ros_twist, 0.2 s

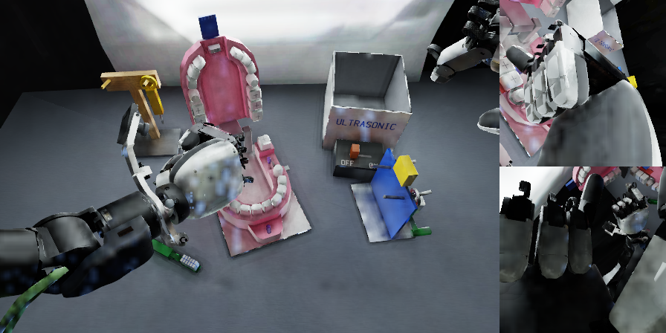R 451 -198 234, 15 42 -90, -63 -66 -41, 54, tips 38 111 71, 39 34 79, 25 72 4, 39 72 -9, 54 69 -26. L 489 142 94, 54 14 -83, 28 -96 2, 30, tips 30 -97 69, 31 -43 70, 17 -69 6, 32 -69 -7, 46 -70 -20. Camera 180 42 485, 59 3 -81, -1 -100 -5

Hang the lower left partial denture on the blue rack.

right_twist: {linear: {x: 0.000, y: 0.000, z: 0.000}, angular: {x: 0.00, y: 0.00, z: 0.00}}
right_gripper: {position: 0.059}
right_thumb: {thumb_x: 0.000, thumb_y: 0.000, thumb_z: 0.000}
right_index: {index_x: 0.000, index_y: 0.000, index_z: 0.000}
right_middle: {middle_x: 0.000, middle_y: 0.000, middle_z: 0.000}
right_ring: {ring_x: 0.000, ring_y: 0.000, ring_z: 0.000}
right_little: {little_x: 0.000, little_y: 0.000, little_z: 0.000}
left_twist: {linear: {x: -0.020, y: -0.036, z: -0.027}, angular: {x: 0.05, y: 0.09, z: 0.04}}
left_gripper: {position: 0.035}
left_thumb: {thumb_x: -0.001, thumb_y: -0.005, thumb_z: 0.001}
left_index: {index_x: 0.000, index_y: 0.000, index_z: 0.000}
left_middle: {middle_x: 0.000, middle_y: 0.000, middle_z: 0.000}
left_ring: {ring_x: 0.000, ring_y: 0.000, ring_z: 0.000}
left_little: {little_x: 0.000, little_y: 0.000, little_z: 0.000}
